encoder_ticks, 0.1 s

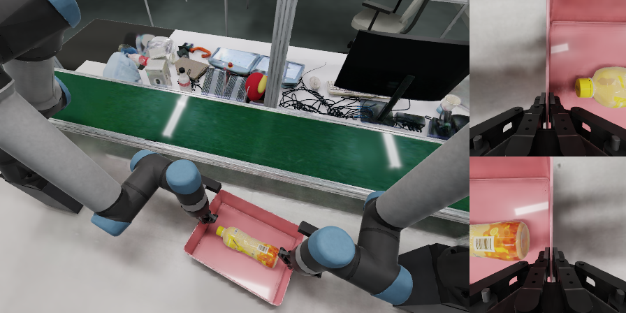R joints -102 -52 142 -184 -90 90, -54 -235 90, 1 6 -100, -21 -97 -7, 4. L joints -283 -47 117 -164 -90 -91, 11 76 87, -1 -6 -100, -20 -98 6, 4. Camera -215 -97 844, 55 15 -82, 26 -97 0
888,1453,3669,-46,1023,3076,4,-1169,1511,3382,188,1023,1009,4

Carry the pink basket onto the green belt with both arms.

888,1453,3669,-45,1023,3076,0,-1169,1511,3382,188,1023,1009,0
